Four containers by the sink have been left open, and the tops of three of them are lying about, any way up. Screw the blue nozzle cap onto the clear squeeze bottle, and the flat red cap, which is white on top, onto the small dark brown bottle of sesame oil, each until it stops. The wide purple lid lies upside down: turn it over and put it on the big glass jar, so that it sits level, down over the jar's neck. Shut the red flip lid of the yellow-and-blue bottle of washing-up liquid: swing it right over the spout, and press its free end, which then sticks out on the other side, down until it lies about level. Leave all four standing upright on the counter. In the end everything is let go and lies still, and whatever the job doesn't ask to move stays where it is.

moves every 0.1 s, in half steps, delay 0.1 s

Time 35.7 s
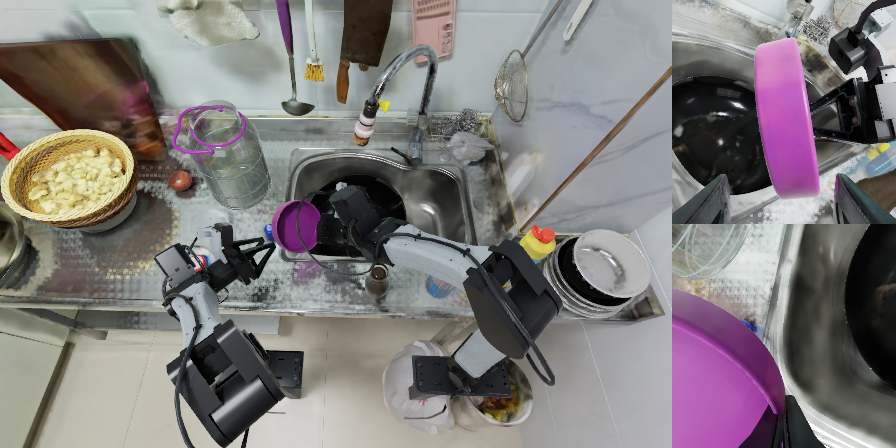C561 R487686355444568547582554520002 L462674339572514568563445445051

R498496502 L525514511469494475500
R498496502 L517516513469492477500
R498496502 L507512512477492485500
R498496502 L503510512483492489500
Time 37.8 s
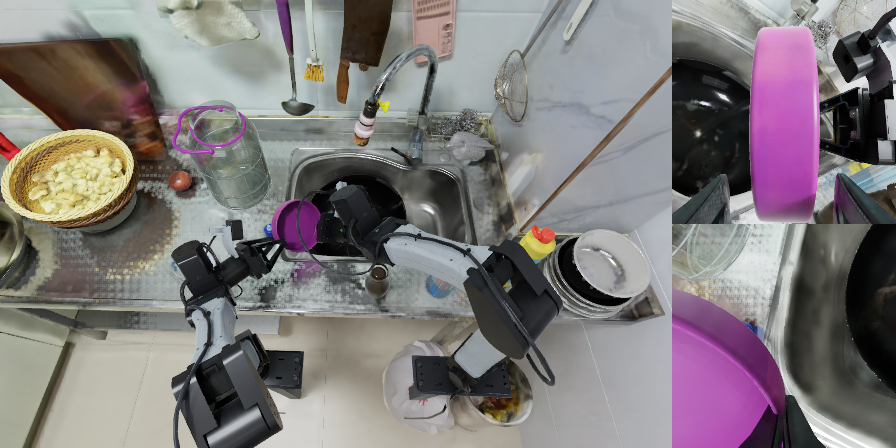C561 R487686355443567548581554521002 L466676341571515569557431456051

L498498502
L498496502
L498496502
L498496502
L498496504
L498496504
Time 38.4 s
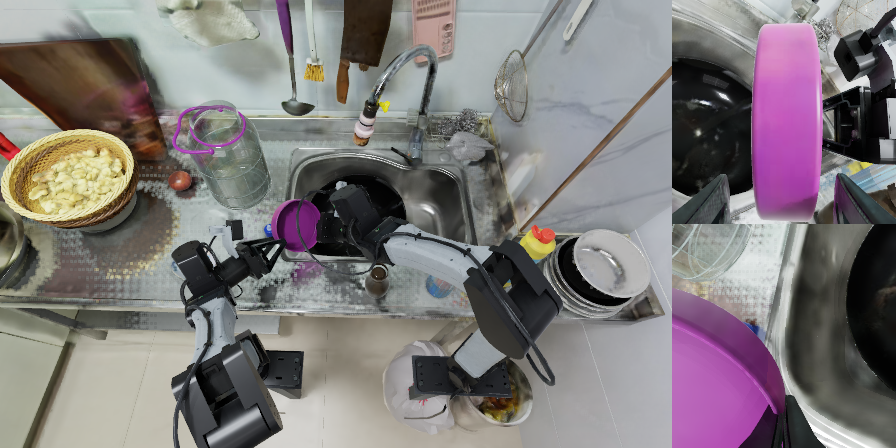C561 R487685355443567548581554521002 L466677341571515569557431456051

L498496504
L498496502
L498496502504500502464
L498496504504500502464
L498496502502500502484
L498498502502500500488
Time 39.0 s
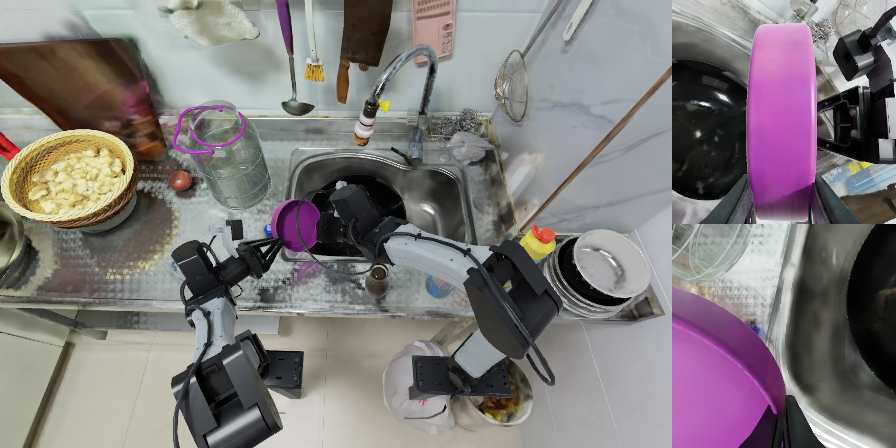C561 R487685356443567548581554521002 L466676341571515568557431455028

L498498502502500500488
L498498502502500500488
R502504498
hold
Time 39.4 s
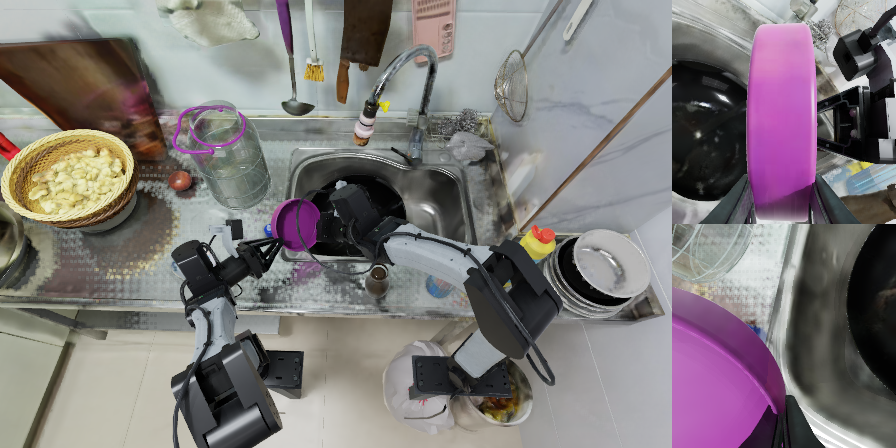C561 R487685356443567548581554521002 L466676341571515568557432455028

R500504498
R500504498
R502504496498500500522
R502504496498500500522
R502504496498500500514
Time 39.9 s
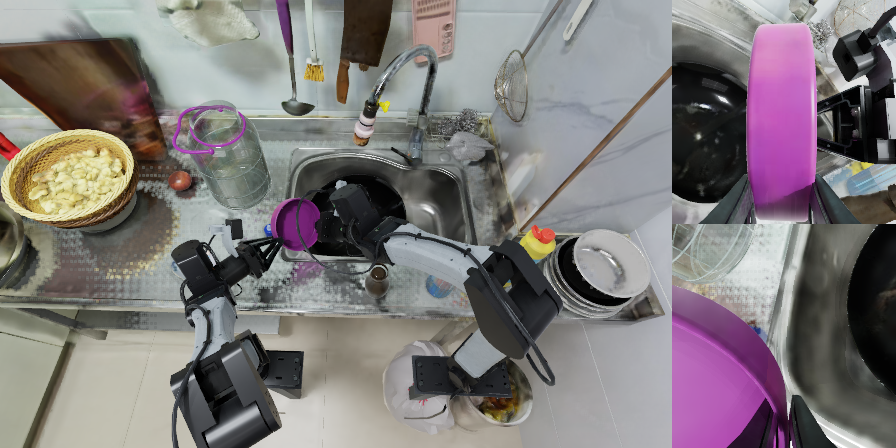C561 R486685356443566548581554522023 L466676342571514568557432454028

R502506498
R502504498
R502506498
R504506498
R504504498
R506500496
R510496492
R519486485
R529480479
